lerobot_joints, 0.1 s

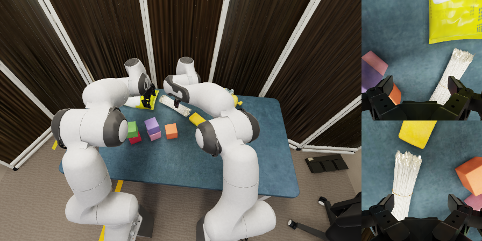R joints 15 37 7 -86 1 124 82, 662 25 154, -1 10 -99, -96 28 4, 85. L joints 4 20 -7 -111 -10 136 -120, 636 193 172, 8 -17 -98, 98 -17 11, 85. Camera -86 -36 1099, 54 4 -84, 8 -100 1
{"right_j1.pos": 15.3, "right_j2.pos": 36.5, "right_j3.pos": 7.3, "right_j4.pos": -85.8, "right_j5.pos": 1.4, "right_j6.pos": 123.6, "right_j7.pos": 81.9, "right_grip.pos": 100, "left_j1.pos": 3.9, "left_j2.pos": 19.7, "left_j3.pos": -6.9, "left_j4.pos": -111.3, "left_j5.pos": -10.2, "left_j6.pos": 135.5, "left_j7.pos": -120.3, "left_grip.pos": 100}

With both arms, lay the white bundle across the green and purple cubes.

{"right_j1.pos": 16.6, "right_j2.pos": 42.0, "right_j3.pos": 3.6, "right_j4.pos": -79.8, "right_j5.pos": -0.1, "right_j6.pos": 122.8, "right_j7.pos": 90.0, "right_grip.pos": 100, "left_j1.pos": 3.0, "left_j2.pos": 30.1, "left_j3.pos": -7.8, "left_j4.pos": -96.8, "left_j5.pos": -8.5, "left_j6.pos": 130.0, "left_j7.pos": -116.2, "left_grip.pos": 100}
